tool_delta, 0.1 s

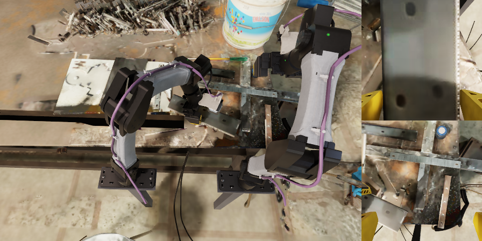R 300 519 461, -1 88 47, 100 1 -1, 93. L 93 734 435, 38 91 -18, -43 1 -90, 74. Camera 803, 1 88 48, 100 -1 0

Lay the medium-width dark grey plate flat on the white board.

R500500500 L484500494504500494459
